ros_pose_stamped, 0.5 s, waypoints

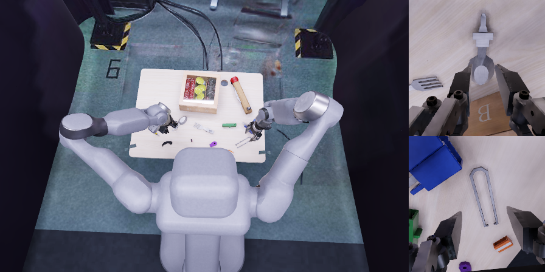R 383 -238 63, -12 21 -97, -90 -43 2, 52. L 449 185 62, 22 -17 -96, 61 79 0, 26. Camera -40 0 1374, 30 1 -95, 4 -100 0
right_pose: {position: {x: 0.3825, y: -0.2384, z: 0.0631}, orientation: {x: -0.838, y: 0.531, z: 0.109, w: 0.056}}
right_gripper: {position: 0.0523}
left_pose: {position: {x: 0.4485, y: 0.1851, z: 0.0622}, orientation: {x: 0.319, y: 0.937, z: -0.046, w: 0.133}}
left_gripper: {position: 0.0258}

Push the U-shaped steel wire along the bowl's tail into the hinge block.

right_pose: {position: {x: 0.3772, y: -0.2348, z: 0.0465}, orientation: {x: -0.865, y: 0.486, z: 0.112, w: 0.061}}
right_gripper: {position: 0.0535}
left_pose: {position: {x: 0.4496, y: 0.1830, z: 0.0493}, orientation: {x: 0.323, y: 0.936, z: -0.042, w: 0.131}}
left_gripper: {position: 0.0253}
